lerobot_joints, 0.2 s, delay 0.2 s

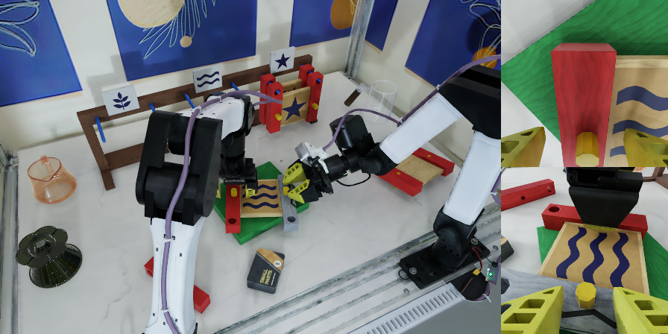R joints 21 96 29 30 -52 -32, 272 -58 69, 17 92 -37, 98 -18 1, 35. L joints -37 118 95 -66 0 -13, 318 66 58, 0 0 -100, -39 -92 0, 57. Camera -200 257 693, 65 -29 -70, -41 -91 0
{"right_j1.pos": 21.2, "right_j2.pos": 96.0, "right_j3.pos": 29.3, "right_j4.pos": 29.7, "right_j5.pos": -52.2, "right_j6.pos": -31.7, "right_grip.pos": 38, "left_j1.pos": -36.8, "left_j2.pos": 118.3, "left_j3.pos": 94.8, "left_j4.pos": -65.7, "left_j5.pos": 0.1, "left_j6.pos": -13.2, "left_grip.pos": 62}

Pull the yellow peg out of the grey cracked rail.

{"right_j1.pos": 21.3, "right_j2.pos": 95.9, "right_j3.pos": 28.9, "right_j4.pos": 30.0, "right_j5.pos": -52.0, "right_j6.pos": -31.5, "right_grip.pos": 33, "left_j1.pos": -36.5, "left_j2.pos": 118.3, "left_j3.pos": 95.1, "left_j4.pos": -66.0, "left_j5.pos": 0.7, "left_j6.pos": -13.0, "left_grip.pos": 56}
